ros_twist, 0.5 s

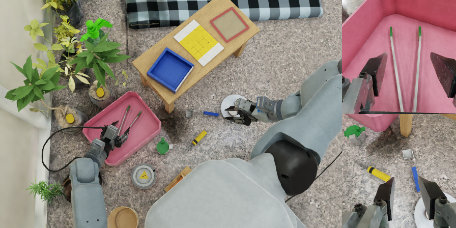R 203 -352 190, 52 37 -77, 58 -82 -1, 32. L 458 -32 67, 30 -73 -62, -93 -38 0, 54. Camera 96 18 1436, 19 -16 -97, -65 -76 0

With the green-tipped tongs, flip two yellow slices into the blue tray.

right_twist: {linear: {x: 0.000, y: -0.001, z: 0.000}, angular: {x: 0.00, y: 0.00, z: 0.00}}
right_gripper: {position: 0.032}
left_twist: {linear: {x: 0.000, y: 0.003, z: -0.056}, angular: {x: 0.00, y: 0.00, z: 0.02}}
left_gripper: {position: 0.053}
